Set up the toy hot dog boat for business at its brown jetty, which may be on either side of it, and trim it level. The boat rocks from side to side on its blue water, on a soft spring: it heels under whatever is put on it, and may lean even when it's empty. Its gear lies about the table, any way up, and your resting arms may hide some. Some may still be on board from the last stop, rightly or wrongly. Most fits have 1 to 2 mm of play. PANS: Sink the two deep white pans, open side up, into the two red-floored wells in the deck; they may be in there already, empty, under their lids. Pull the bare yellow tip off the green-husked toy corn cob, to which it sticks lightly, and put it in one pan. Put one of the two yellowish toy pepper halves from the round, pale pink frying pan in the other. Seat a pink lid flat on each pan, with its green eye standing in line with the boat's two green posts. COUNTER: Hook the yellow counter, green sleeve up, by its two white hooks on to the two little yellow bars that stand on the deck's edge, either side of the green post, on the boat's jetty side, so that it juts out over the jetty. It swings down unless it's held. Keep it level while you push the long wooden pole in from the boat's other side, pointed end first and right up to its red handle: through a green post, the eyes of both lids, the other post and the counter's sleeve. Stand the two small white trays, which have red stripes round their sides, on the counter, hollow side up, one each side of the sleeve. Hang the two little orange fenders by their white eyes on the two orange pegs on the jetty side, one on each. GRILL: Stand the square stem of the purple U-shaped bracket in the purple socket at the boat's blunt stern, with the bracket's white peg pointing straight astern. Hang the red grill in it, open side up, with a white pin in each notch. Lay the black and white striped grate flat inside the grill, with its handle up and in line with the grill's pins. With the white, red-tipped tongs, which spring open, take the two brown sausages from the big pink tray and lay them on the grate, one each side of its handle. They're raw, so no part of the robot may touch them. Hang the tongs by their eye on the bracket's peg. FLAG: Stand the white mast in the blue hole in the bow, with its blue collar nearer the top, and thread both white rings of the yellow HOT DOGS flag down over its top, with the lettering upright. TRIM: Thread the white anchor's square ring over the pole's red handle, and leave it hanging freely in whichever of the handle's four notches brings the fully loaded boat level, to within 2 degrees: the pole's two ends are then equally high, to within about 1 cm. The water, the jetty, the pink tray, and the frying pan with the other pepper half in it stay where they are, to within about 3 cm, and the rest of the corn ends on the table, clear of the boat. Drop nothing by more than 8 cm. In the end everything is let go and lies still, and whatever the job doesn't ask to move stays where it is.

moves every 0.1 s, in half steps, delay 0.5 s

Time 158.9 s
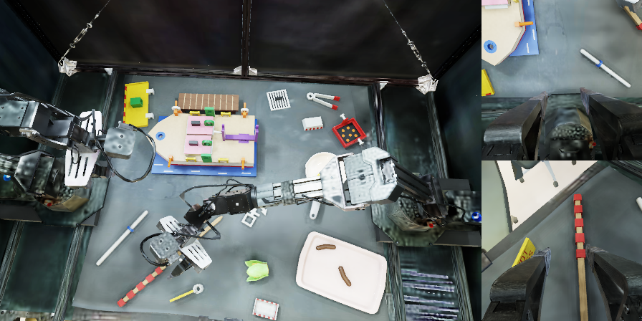C570 R451706255440554441432504573038 L429669310519598500496501400036

R487484485498500508500 L502506498
R489480484498500508500 L504502500
R489476482498498508500
R489470482498498508500 L504498500500500498500
R489468484498498508500 L504496500
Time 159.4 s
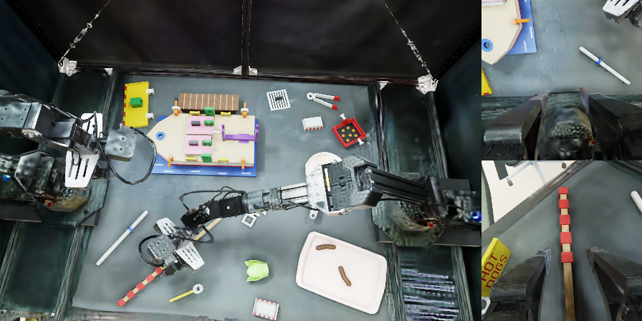C570 R445716256435552444435500576038 L429670309516599499495500400036

R489466484498498510500 L504496500
R489466486498498510500 L504496500
R491468486496498508500 L504496500
R491460486496498508500 L504496500
R491458484498498508500 L504496500
